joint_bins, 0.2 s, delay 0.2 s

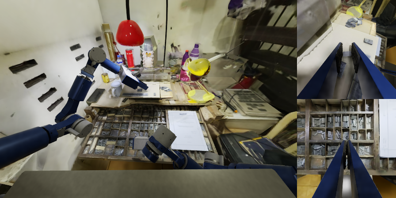R joints -70 112 28 -103 -27 115 53, 397 -13 -49, 56 -3 -83, -5 -100 0, 1. L joints -146 -104 114 -76 -42 90 23, 636 21 151, 23 -69 -69, -93 -35 5, 18. Torso joints 385. Base. Head 0 42. Camera 113 -2 513, 75 0 -66, 0 -100 -1

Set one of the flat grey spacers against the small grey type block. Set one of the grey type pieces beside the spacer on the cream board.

128 128 128 127 128 129 128 0 128 128 128 129 127 128 129 46 128 128 128 128 128 128
